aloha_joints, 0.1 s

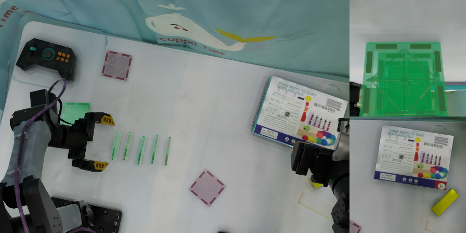R joints -12 78 98 -83 -5 -12, 279 -271 303, 47 0 -89, 3 -100 2, 93. L joints 25 94 47 -65 42 -61, 204 202 59, 3 -72 -69, 100 6 -2, 92. Camera 220 32 1087, 9 1 -100, 20 -98 1
[0.434, 1.638, 0.813, -1.133, 0.728, -1.058, 0.99, -0.207, 1.359, 1.715, -1.451, -0.095, -0.215, 1.00]

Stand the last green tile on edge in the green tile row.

[0.494, 1.629, 0.914, -1.282, 0.662, -0.940, 0.99, -0.207, 1.359, 1.715, -1.451, -0.095, -0.215, 1.00]
